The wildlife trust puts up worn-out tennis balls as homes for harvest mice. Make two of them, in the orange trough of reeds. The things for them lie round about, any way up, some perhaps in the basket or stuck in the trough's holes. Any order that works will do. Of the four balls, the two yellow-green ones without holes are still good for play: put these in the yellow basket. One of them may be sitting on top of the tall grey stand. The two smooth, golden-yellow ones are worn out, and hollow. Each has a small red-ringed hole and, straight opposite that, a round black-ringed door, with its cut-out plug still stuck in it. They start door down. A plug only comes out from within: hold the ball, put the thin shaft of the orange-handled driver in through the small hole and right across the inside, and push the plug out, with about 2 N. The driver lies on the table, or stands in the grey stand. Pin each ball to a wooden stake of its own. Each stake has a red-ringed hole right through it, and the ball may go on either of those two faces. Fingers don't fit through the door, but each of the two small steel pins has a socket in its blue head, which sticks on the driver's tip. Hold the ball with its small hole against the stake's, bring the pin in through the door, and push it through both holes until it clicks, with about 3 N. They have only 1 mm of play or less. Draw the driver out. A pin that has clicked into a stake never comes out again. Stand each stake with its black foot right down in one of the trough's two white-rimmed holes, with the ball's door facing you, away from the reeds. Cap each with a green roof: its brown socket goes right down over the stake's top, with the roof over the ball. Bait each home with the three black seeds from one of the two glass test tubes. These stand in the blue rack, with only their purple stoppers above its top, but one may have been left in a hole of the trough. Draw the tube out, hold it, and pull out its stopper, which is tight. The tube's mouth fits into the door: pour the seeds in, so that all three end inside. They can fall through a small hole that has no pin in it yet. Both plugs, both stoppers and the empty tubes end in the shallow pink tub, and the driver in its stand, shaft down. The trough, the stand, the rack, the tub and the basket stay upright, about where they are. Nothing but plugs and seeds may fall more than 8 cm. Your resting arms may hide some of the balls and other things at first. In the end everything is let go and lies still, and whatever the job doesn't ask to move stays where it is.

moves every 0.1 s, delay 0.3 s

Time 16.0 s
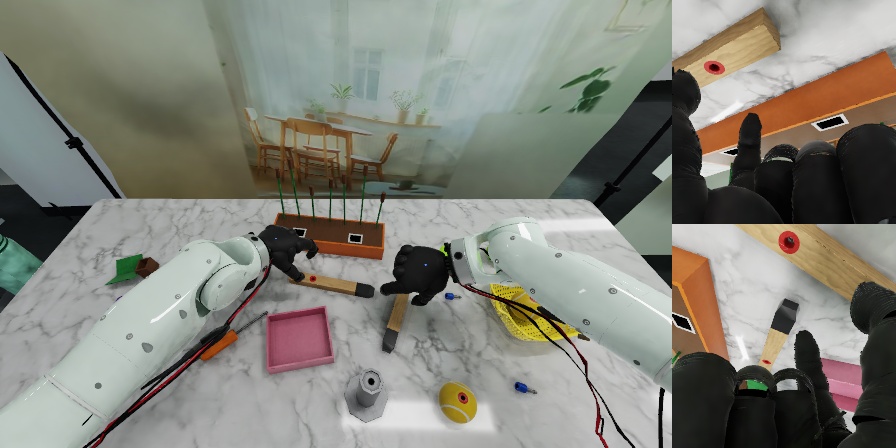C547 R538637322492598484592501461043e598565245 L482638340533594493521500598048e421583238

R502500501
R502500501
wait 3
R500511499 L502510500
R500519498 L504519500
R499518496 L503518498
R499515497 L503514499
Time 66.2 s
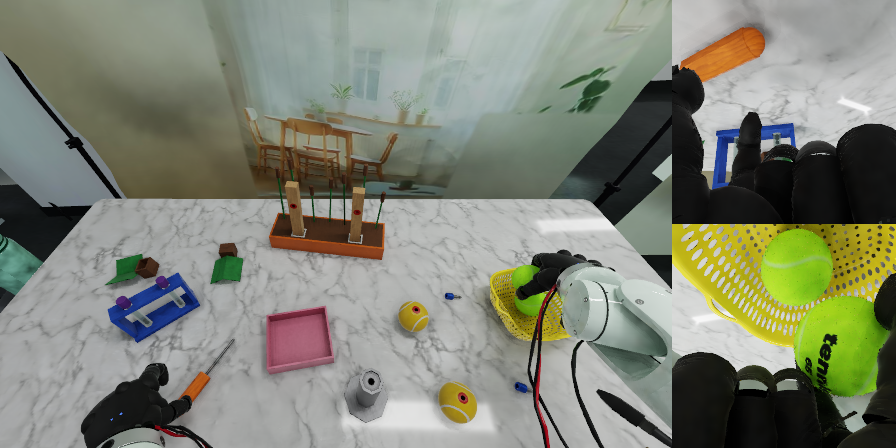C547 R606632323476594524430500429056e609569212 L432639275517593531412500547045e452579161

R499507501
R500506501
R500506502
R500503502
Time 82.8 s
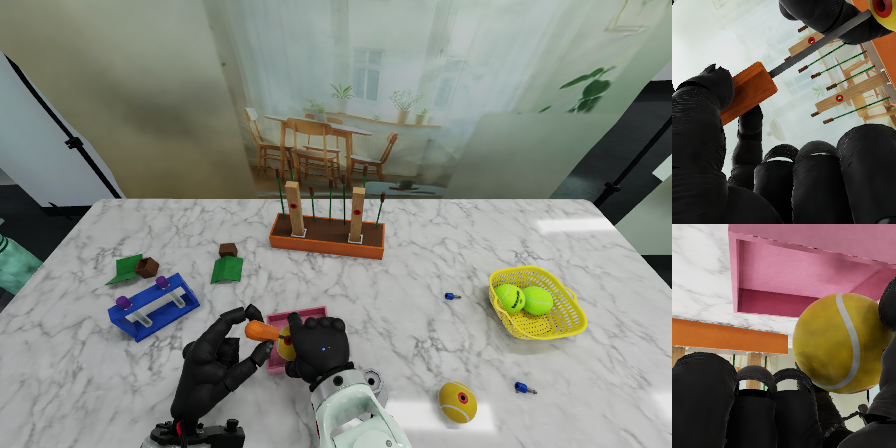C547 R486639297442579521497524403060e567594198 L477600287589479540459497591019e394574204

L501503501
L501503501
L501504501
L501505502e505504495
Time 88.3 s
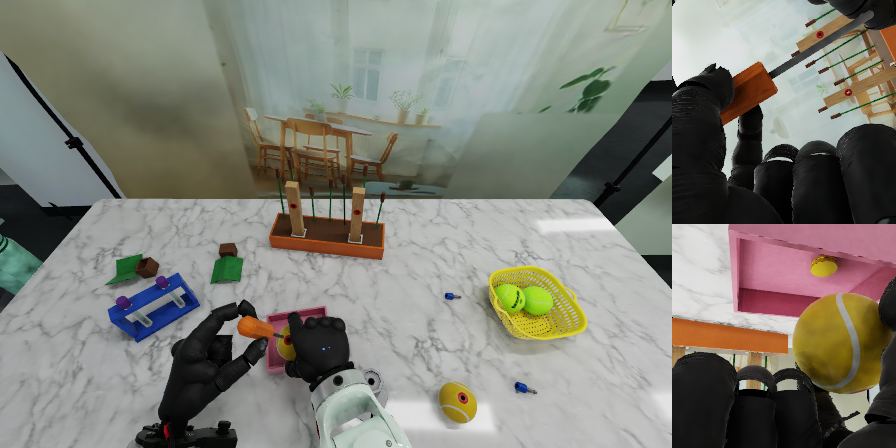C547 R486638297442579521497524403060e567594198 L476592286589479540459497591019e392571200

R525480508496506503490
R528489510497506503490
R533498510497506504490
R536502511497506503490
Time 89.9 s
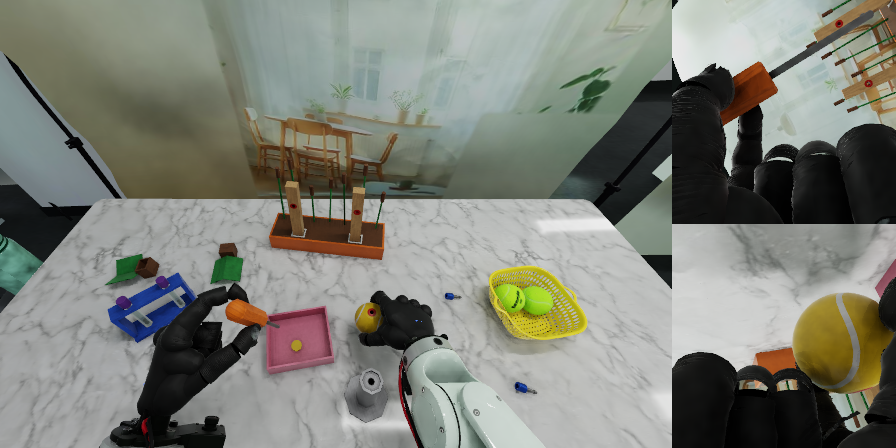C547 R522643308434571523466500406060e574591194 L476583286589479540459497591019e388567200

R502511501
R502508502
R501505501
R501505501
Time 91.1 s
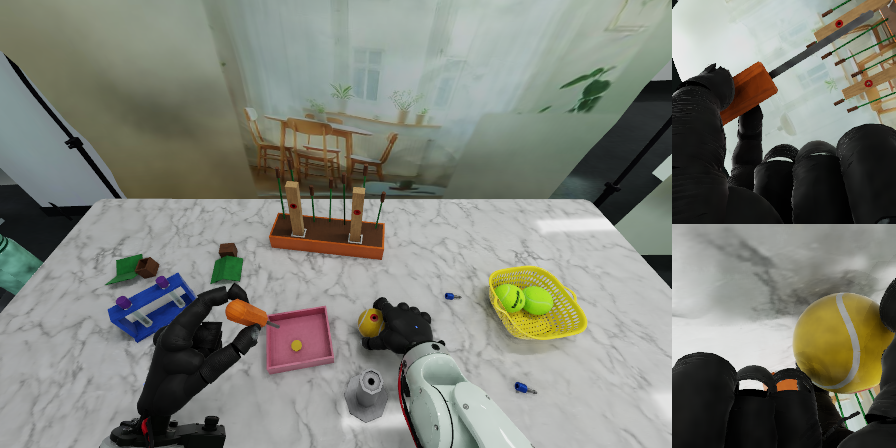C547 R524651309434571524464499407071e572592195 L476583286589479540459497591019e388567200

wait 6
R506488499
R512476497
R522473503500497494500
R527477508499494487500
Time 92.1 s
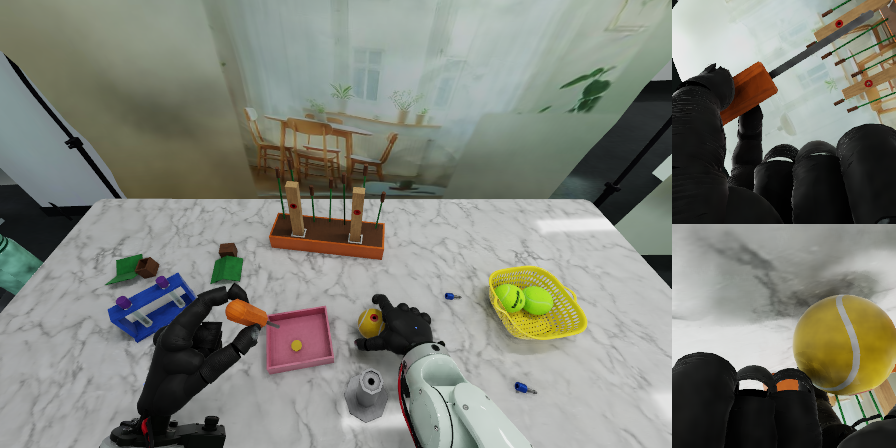C547 R524651309434571524465498406083e573592195 L476583286589479540459497591019e388567200

R532480515499494484490
R531483517499493485490
R531487518499493484482
R531488519499493484487
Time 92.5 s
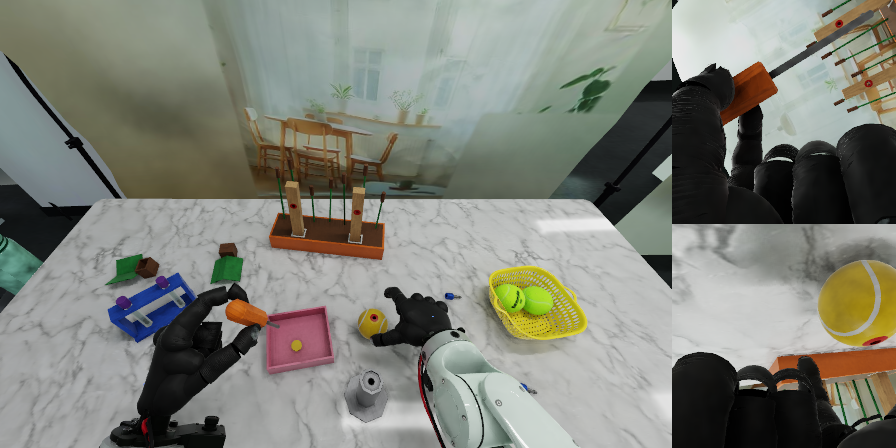C547 R533643309441579518470499405082e581589196 L476583286589479540459497591019e388567200

R530490519499492484482
R531492520499493484487
R531493520498493484483
R531493519498493484487
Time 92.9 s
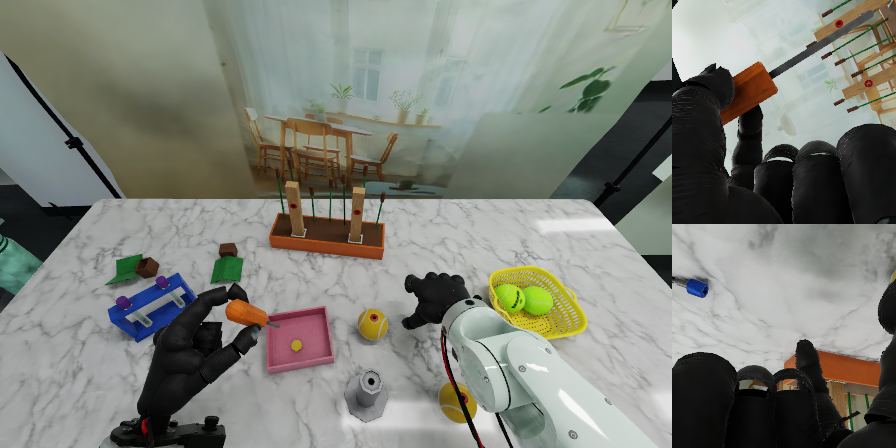C547 R545638316459591510481502402057e590585205 L476583286589479540459497591019e388567200

R520495513499496490500
R516497511499497492500
R518498511499496490500
R520496512499496490500
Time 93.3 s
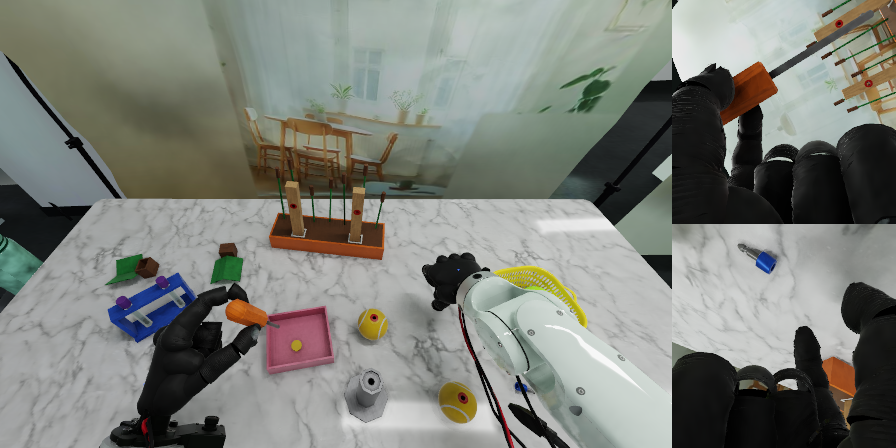C547 R557636322479598504492502400034e595582213 L476583286589479540459497591019e388567200

R512498508499498494500
R510501506500499496500
R509504505500498496500
R510505505500498496500
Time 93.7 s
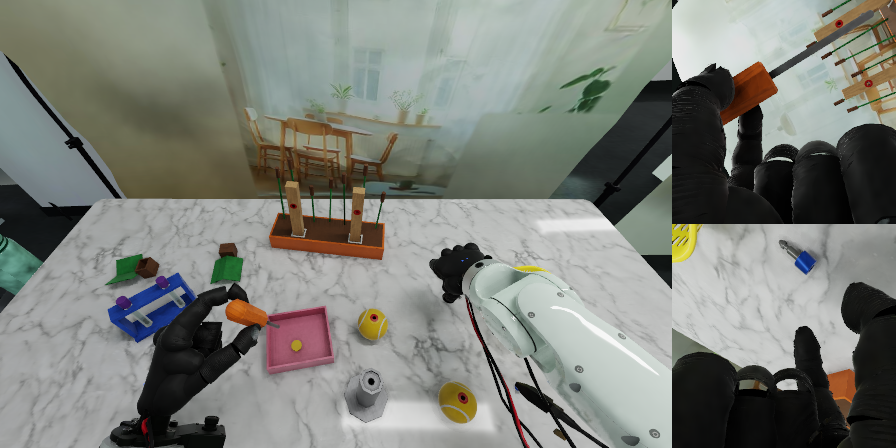C547 R563635326490600501497501400034e597579218 L476583286589479540459497591019e388567200

R508504505500499497500
R507503504500499497500
R507502505
R507502505500499497500
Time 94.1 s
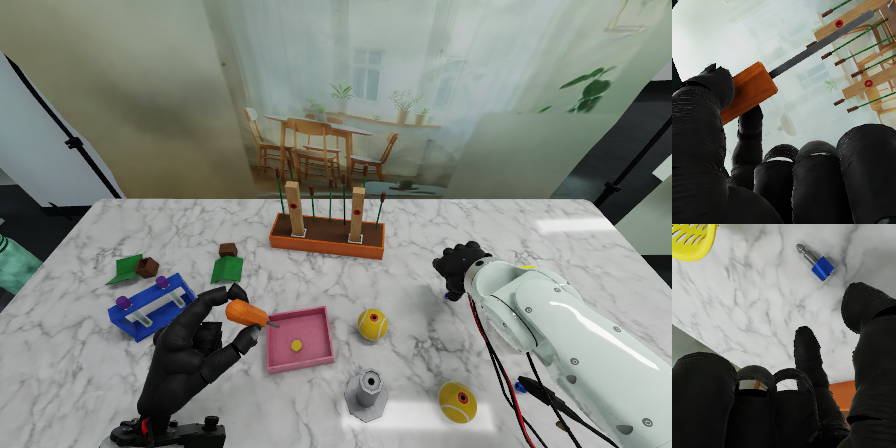C547 R566637328495600501500501400034e597579220 L476583286589479540459497591019e388567200

R507502504500500497500
R504501502
R502500501
hold
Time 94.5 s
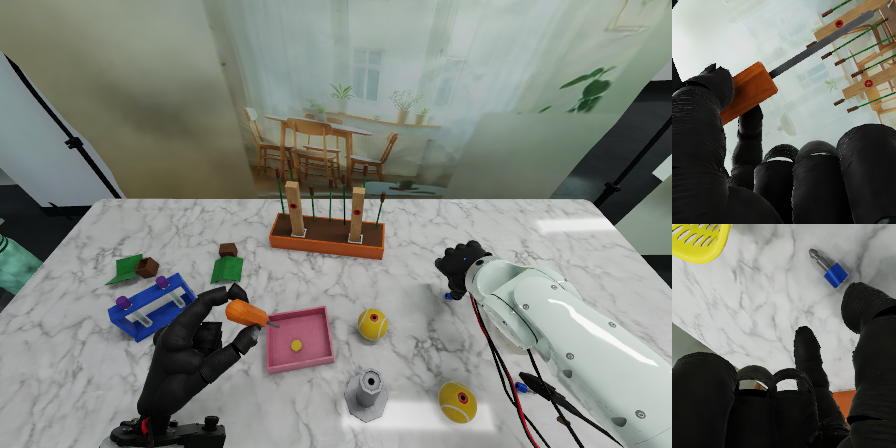C547 R568638329499600500501500400034e597579221 L476583286589479540459497591019e388567200

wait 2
R501510500
R501518500500499499500
R500518498
R500514498
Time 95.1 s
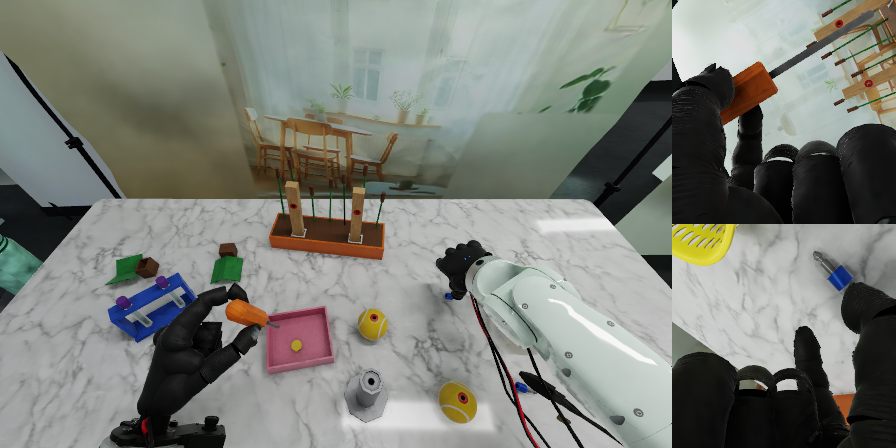C547 R569639330499600501501501400034e597579221 L476583286589479540459497591019e388567200

R500512499
R500512499
R500510499
R500506500
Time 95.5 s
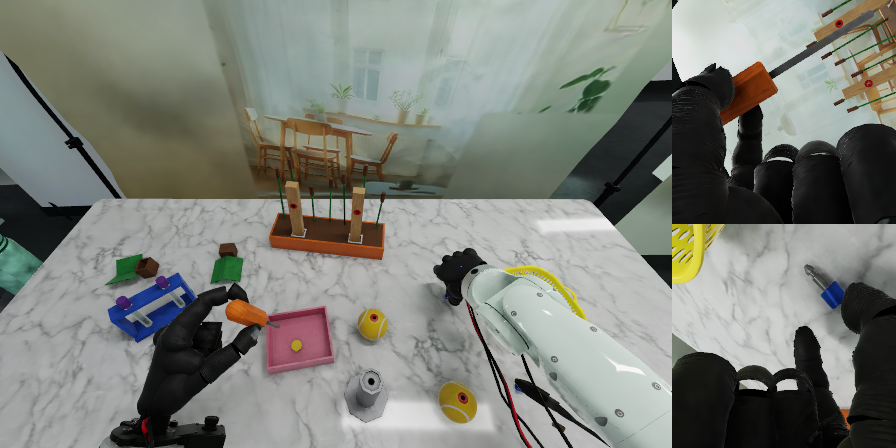C547 R569645329500600501502501400034e596580221 L476583286589479540459497591019e388567200

R500505500
R499506501
R499508500
R500507500
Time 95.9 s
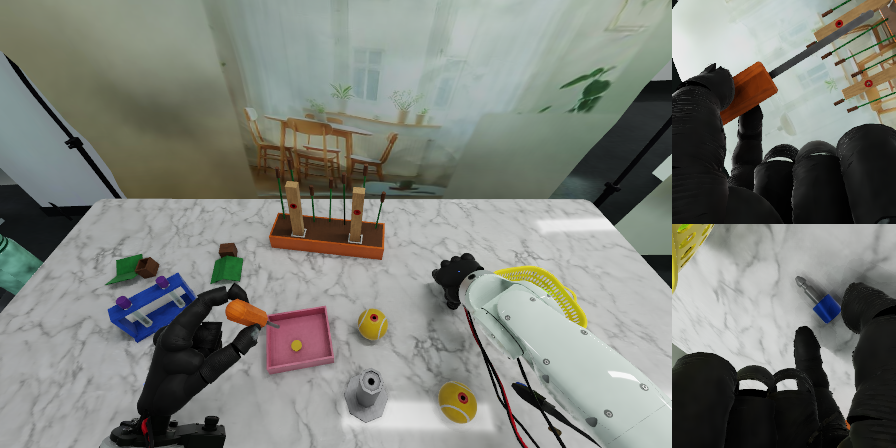C547 R569649329500600500502500400034e595580222 L476583286589479540459497591019e388567200

R500504500500500500467
R500501500500500500467
R499499501500500500492
R499499501500500500492
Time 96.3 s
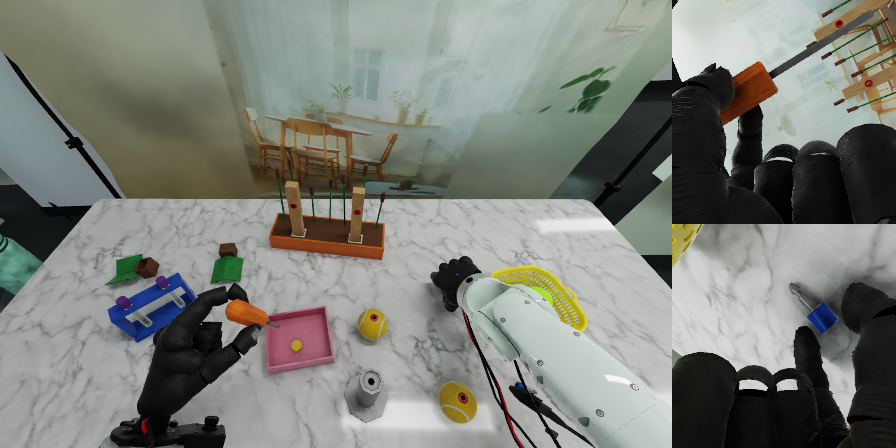C547 R569652329500600500502500400023e594581222 L476583286589479540459497591019e388567200

R499500500500499500492
hold
hold
hold
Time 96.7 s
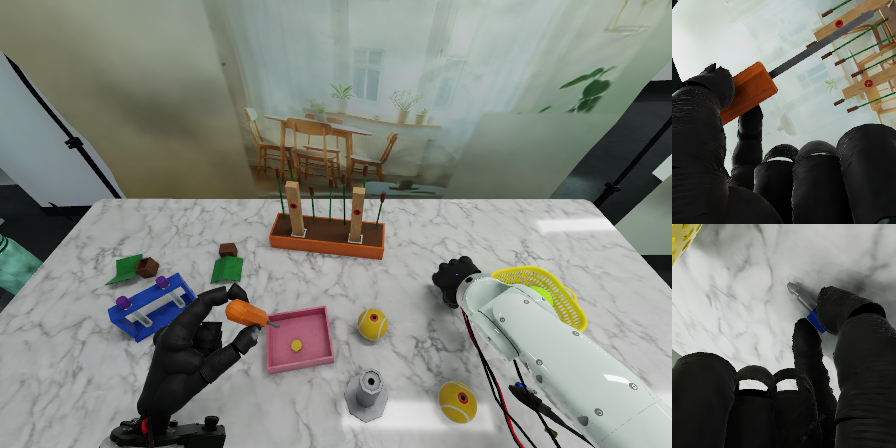C547 R569652329500600500502500400012e594581222 L476583286589479540459497591019e388567200

hold
R500486500 L507498503500504499490
R500471500 L513496507499507497490
R492464498501500506492 L513494509500508496490
R486466493501500512492 L512494509500507496490
R488475492500500510492 L509495507500505497490
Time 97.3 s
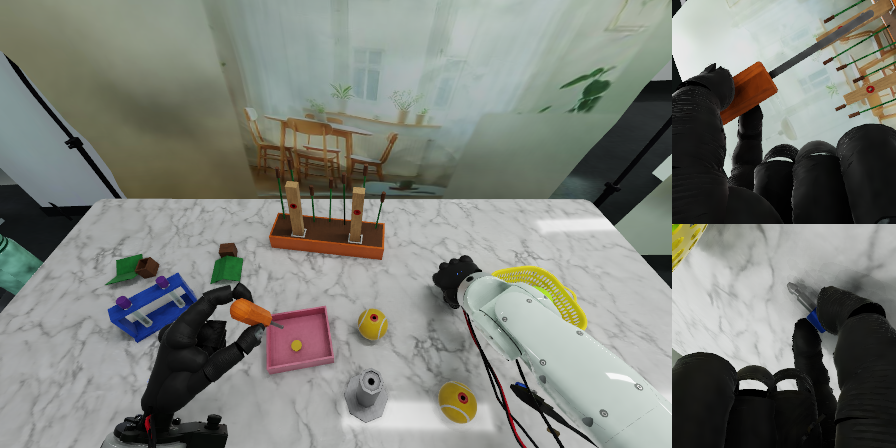C547 R569649329501600499503499400012e595580221 L478583286591478536463499593019e388567201

R486478491500501510492 L510495507500506497490
R479477488500501513492 L512495508500507497490
R482481490501500511492 L510495507500506497490
R482482489501500511492 L510495507500506497490
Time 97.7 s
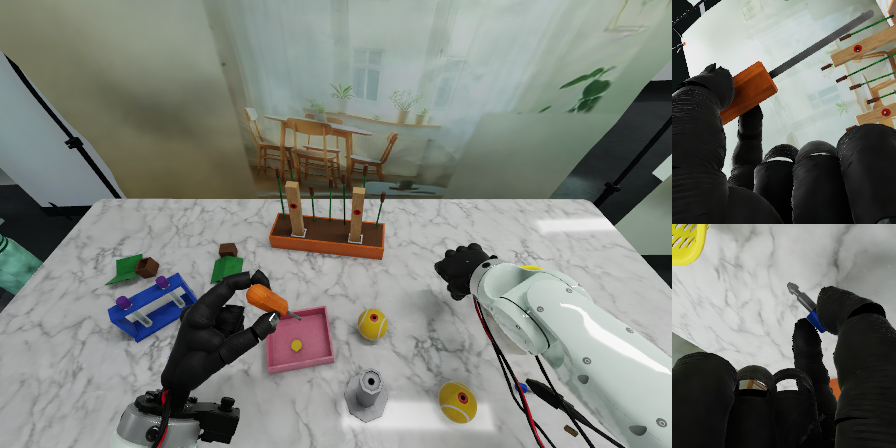C547 R564637326487599500502500400012e599578218 L483581289593474527472501596019e389569204

R478481486500500514492 L512495508500507497490
R481483489500500511492 L510496507500505497490
R481484489500501511492 L510496507500505497490
R476481486500501514492 L513496507500507497490
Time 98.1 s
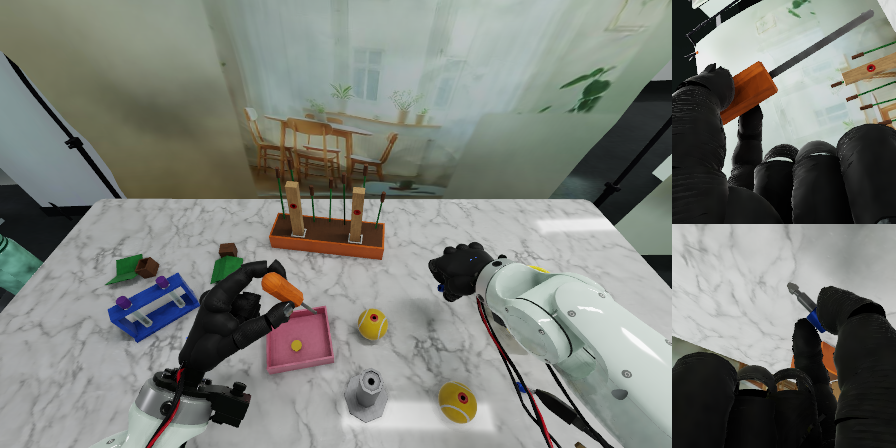C547 R556629321469595500502500400012e600578213 L487579292594470518482503598019e390570207

R480484488500500512492 L511495507500506497490
R480484488500500511492 L511496507500506497490
R476482486501501513492 L512496507500507497490
R479484488501501512492 L510496507500506497490
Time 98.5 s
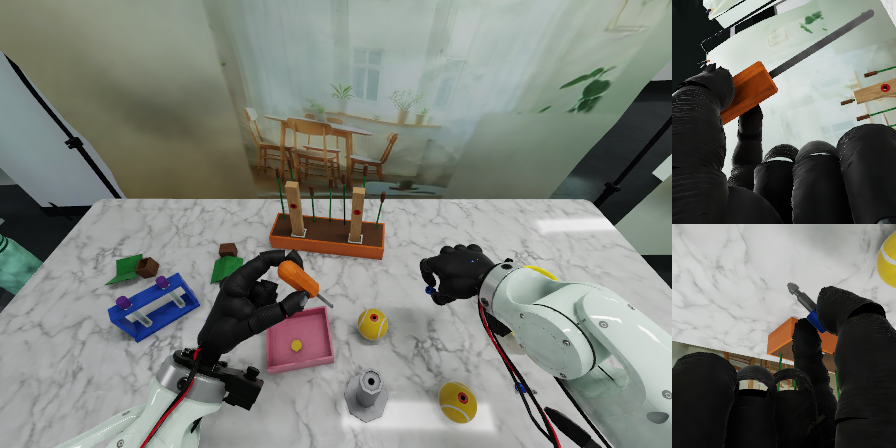C547 R547622316453588499502500400012e600579208 L492577295593466510491504599019e393573211

R480485487500500512492 L511497507500506497490
R477482486500500514492 L513498508500507497490
R479484488500500511492 L511497507500505497490
R479484488500501511492 L511497507500505497490
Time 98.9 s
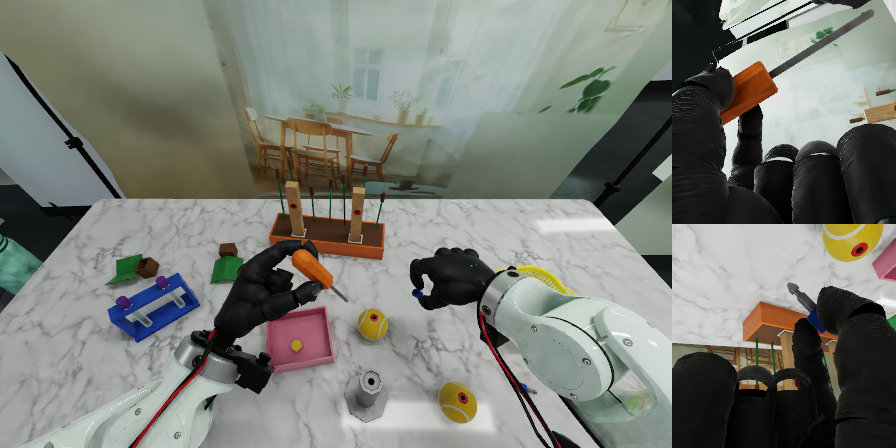C547 R538615311438579500501501400012e598580203 L497576297593462502501505600019e395575215

R478482487500501513492 L513498506500507497490
R480485487500500512492 L511498507500506497490
R490492493500500506492 L513502507500505498490
R497497498 L515505506500504498490
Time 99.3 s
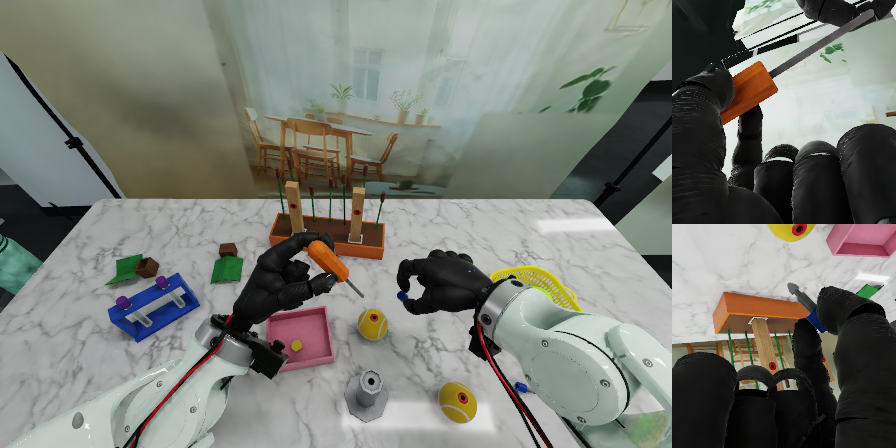C547 R529608306426567500500501400012e595581198 L501575299591458493510506599019e399577219

L513505505500504498490
L510504504500503498490
L506503504
L504504502
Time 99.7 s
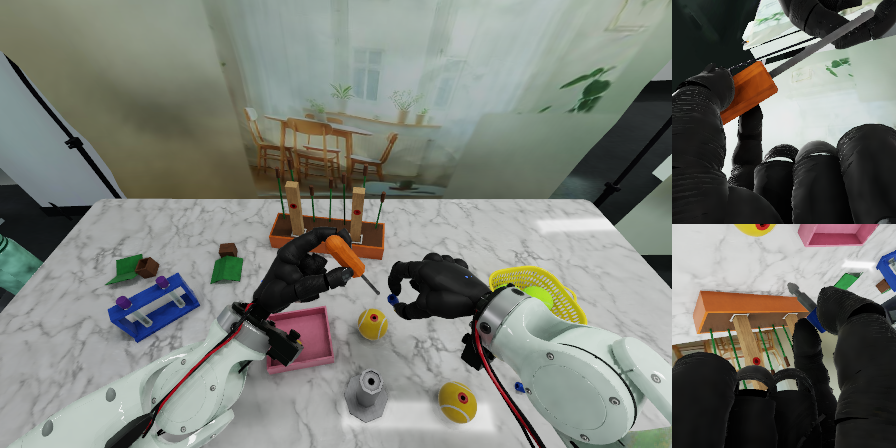C547 R525606303421561500501501400012e594582195 L507576302588455487517506598019e403579223

L504505500
L504506500
L504507500
L504507500
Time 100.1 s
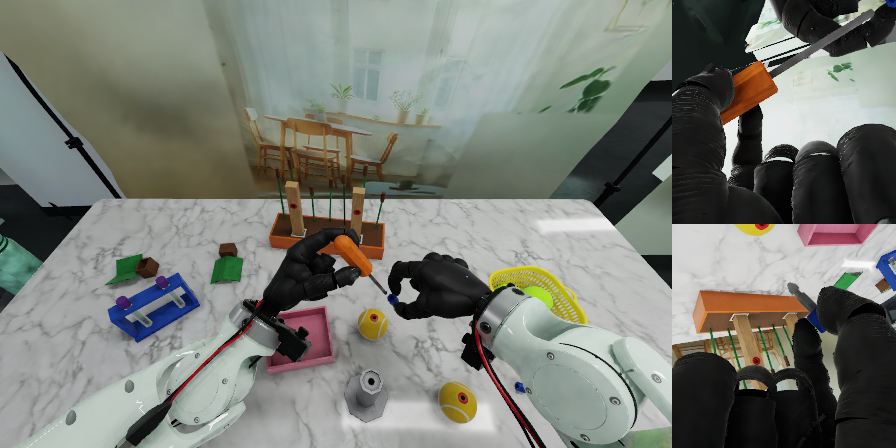C547 R525606303421561500500501400012e594582195 L509578303588454485519506598019e406581225

L503505500
L501502500
hold
hold
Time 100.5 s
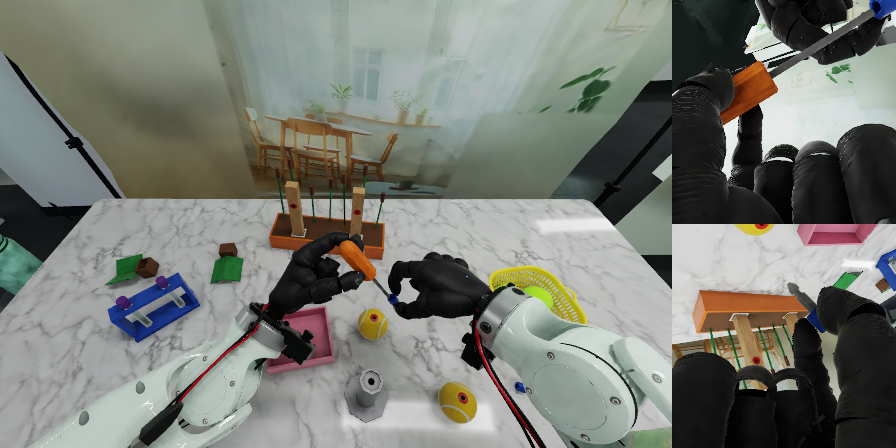C547 R525605303421561500500501400012e594582195 L511580303588454485519505598019e407582225

hold
L502501501
L503501501499501499490
L502500501
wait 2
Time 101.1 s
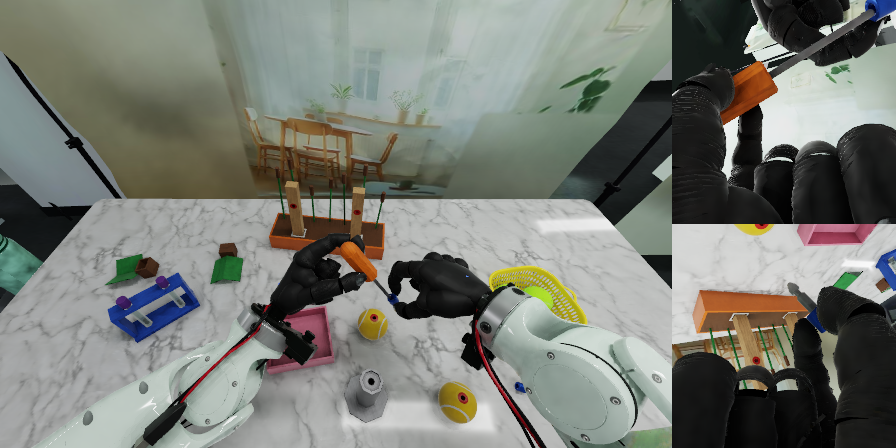C547 R525605303421561500500501400012e594582195 L511581303587454485519506598019e408582225

hold
L502500499501499502490
L503500498502499504490
L503500498
L501502499
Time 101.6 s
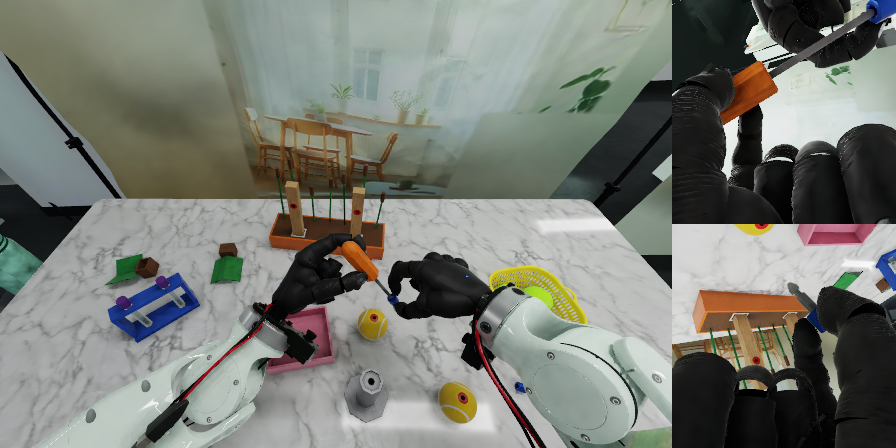C547 R525605303421561500500501400012e594582195 L511581303587454485520506598019e408582225

L502503500
L502505500
L503507500
L504507500
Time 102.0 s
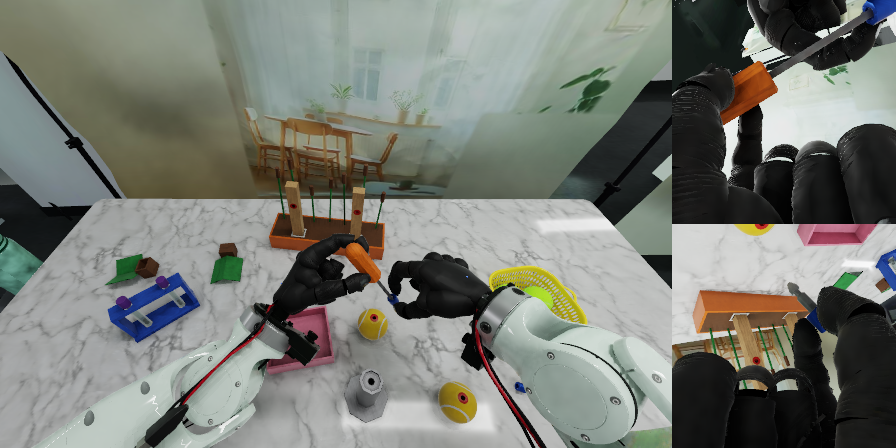C547 R525606303421561500500501400012e594582195 L512581302589456485519505598019e408582225

L503507500
L502505500
L503506499
L503505499
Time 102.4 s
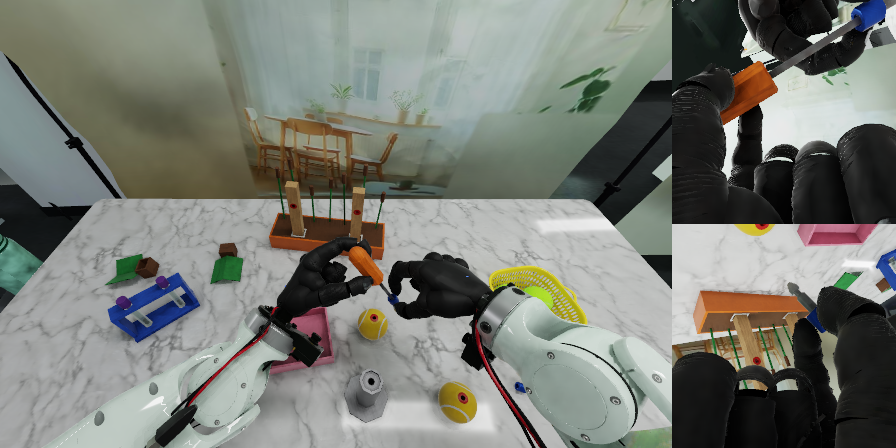C547 R525606303421561500500500400012e594582195 L513583303589456485519505598019e410583226

L500500500500500500490
hold
hold
hold
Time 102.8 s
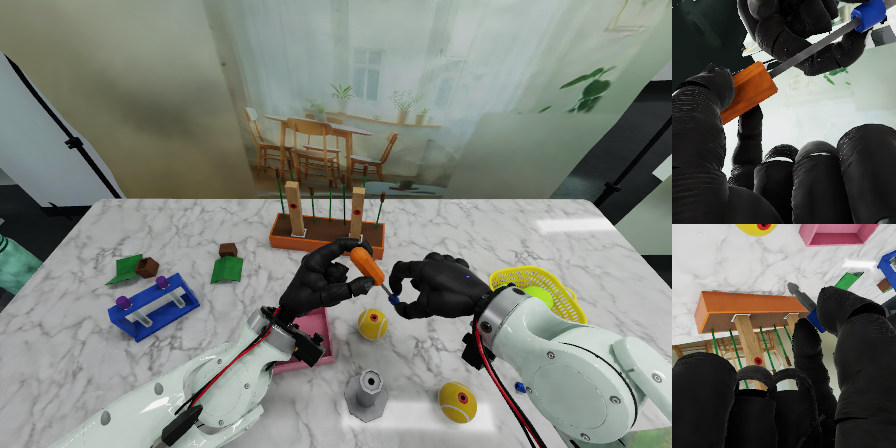C547 R526606303421561500500500400012e594582195 L514583303588456485519504598019e411584226

hold
R502499501501500500532
R506497502501501499532
R512494502500501499519
R518493501
R517493499
R513495498499500500500
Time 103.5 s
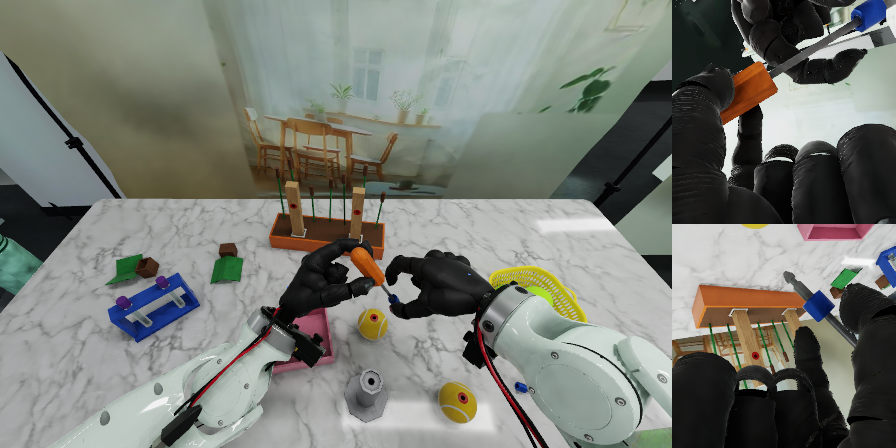C547 R526604304420560501500502400035e594582195 L514583303588456485519504598019e411583226

R508499499
R506502501
R504504500
R503504500
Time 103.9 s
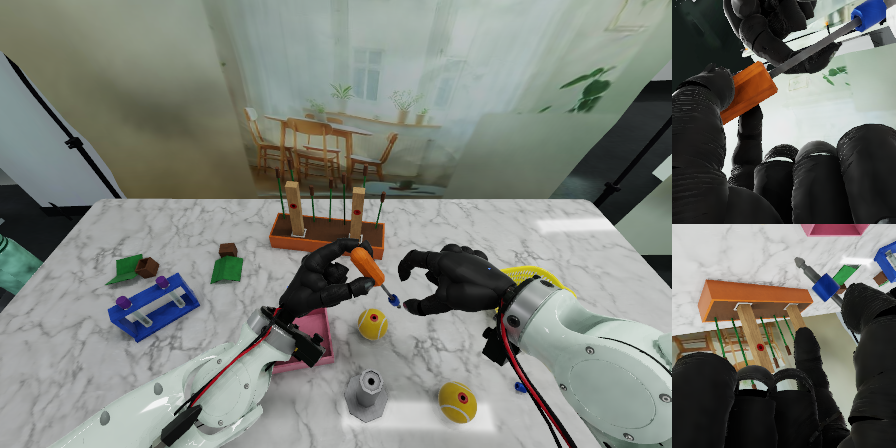C547 R530600303420560500501502400036e596580194 L514583303588456485519504598019e410583226

R503504500
R503503500
R502502500
hold
hold
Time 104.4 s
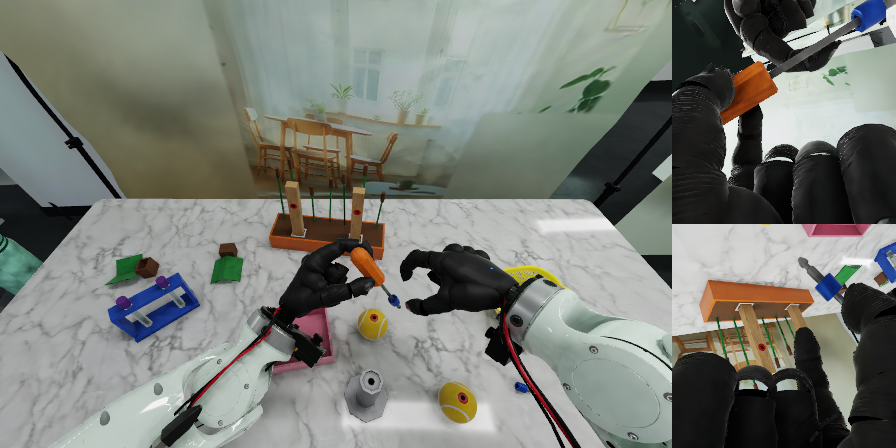C547 R531600303420560500501501400036e597580194 L514583303588456485519505598019e410583226

hold
R506507502499502499500 L491500500
R512515503499503498500 L481500500
R508525504500504497524 L476499500
R501533504500504496524 L476498500
R495537503499504497511 L477498500
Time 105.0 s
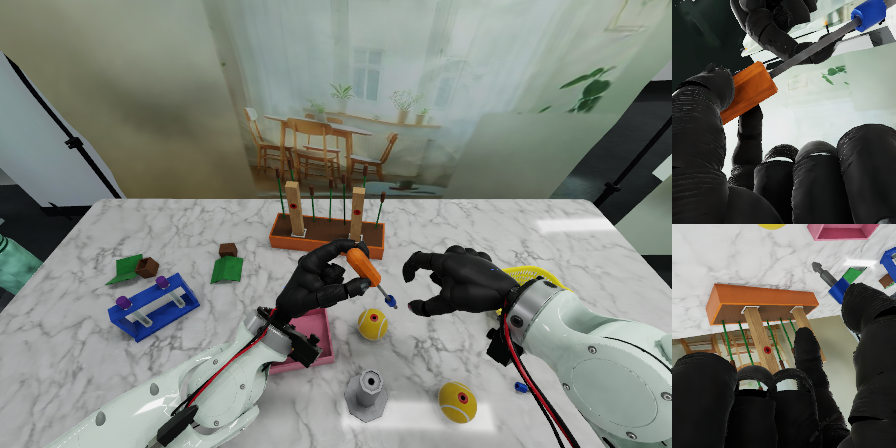C547 R533602304421561501499500400036e596580194 L511584303589456485519505598019e409583225

R496523502499503499500 L486498499
R495522502499503499526 L495498499
R495529505500504497525 L500498499
R493534503499504497511
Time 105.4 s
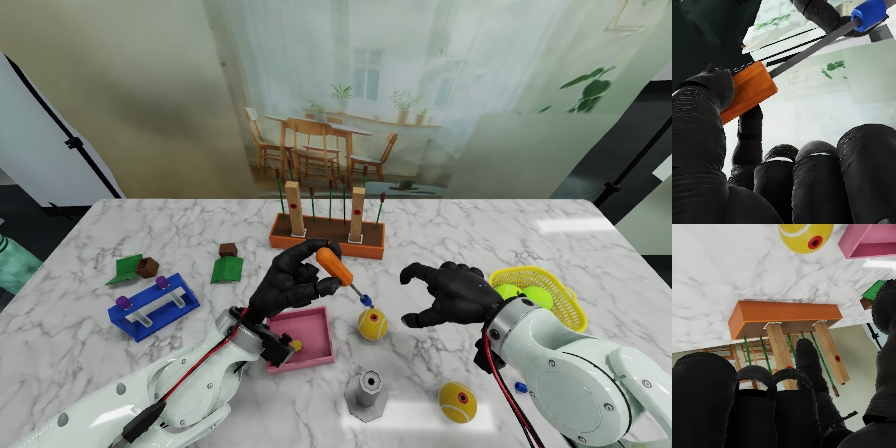C547 R534615305425566506493501400059e594582193 L502584303589456485519505598019e403579224

R495522502500503499500
R494517502500502499500
R495517502
R493516501500501500500
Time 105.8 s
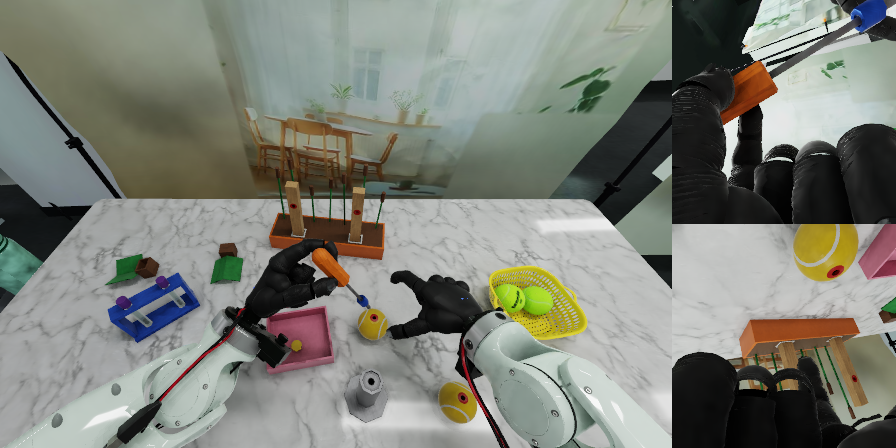C547 R533626307428569510487501401083e590584194 L501584303589456485519505598019e402579223

R495513502500502499500
R495510502
R496507502
R497507501
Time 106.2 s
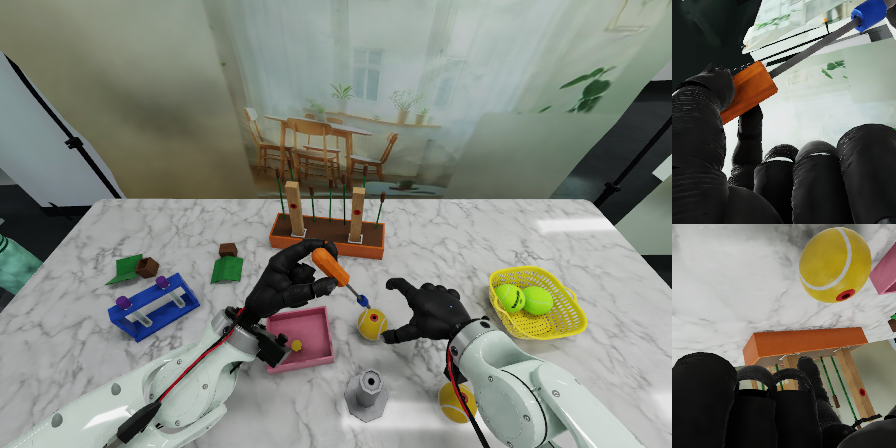C547 R532633307430570511485501401084e587586194 L501584303589456485519505598019e402579223

R497506501500501500500
R497506501
R496506502
R497504502
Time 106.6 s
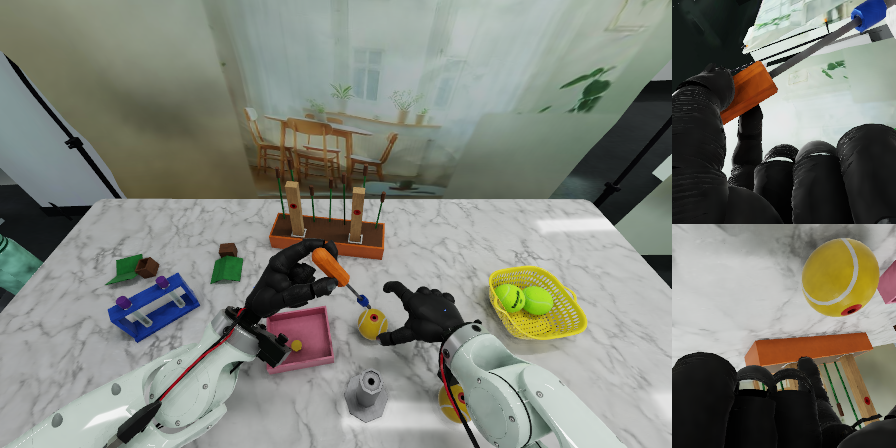C547 R531637308430571512483501401084e585587195 L501584303589456485519505598019e402579223

R498500501
R498498501
R498498501
R498498501
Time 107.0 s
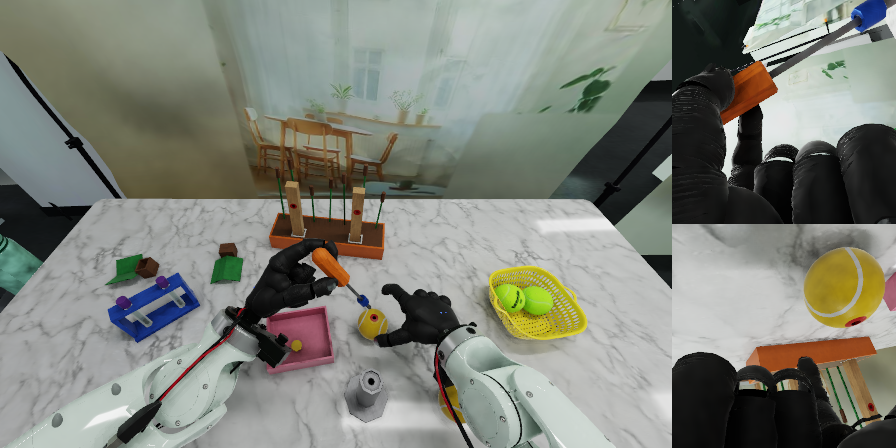C547 R531639308430571512483500402084e584588195 L501584303589456485519505598019e402579223

R498498501
R499499500
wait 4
R495509500500500499500
R491517501
R491517500
R494514501498500499500
R495512501
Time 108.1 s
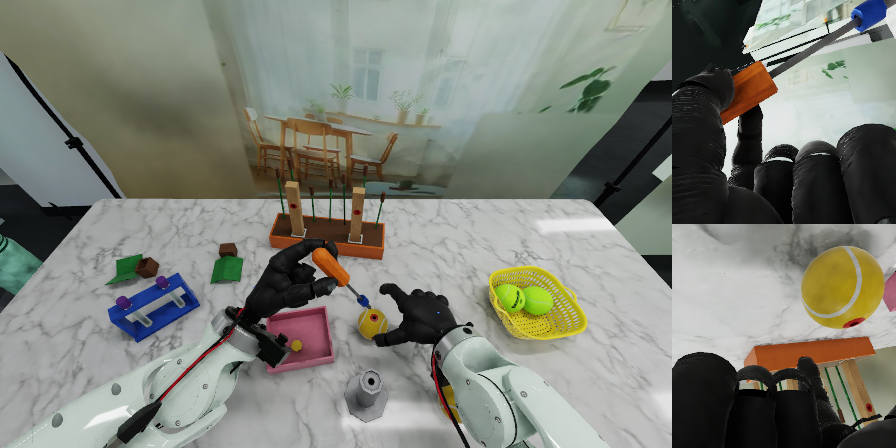C547 R529641308431571513483501401084e583588196 L501584303589456485519505598019e402579223

R496511501
R497510501
R498506500
R498505500
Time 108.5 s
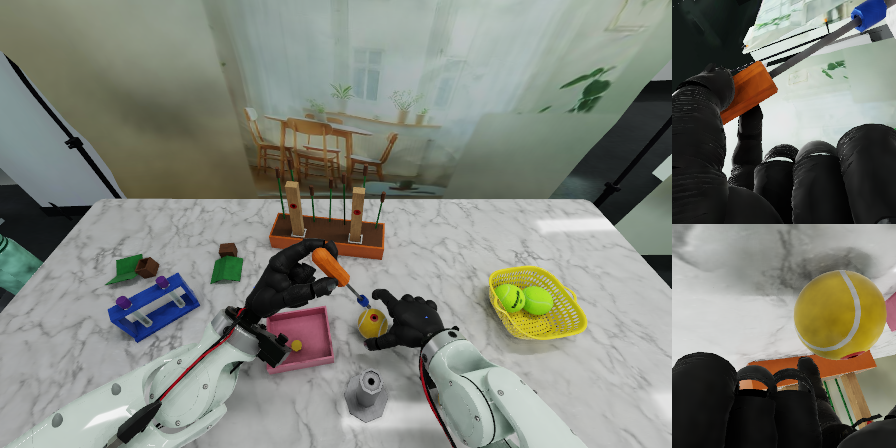C547 R526646309431572512483500401084e580590198 L501584303589456485519505598018e402579223

R498507501
R497508501
R497507500
R499504500500500500460
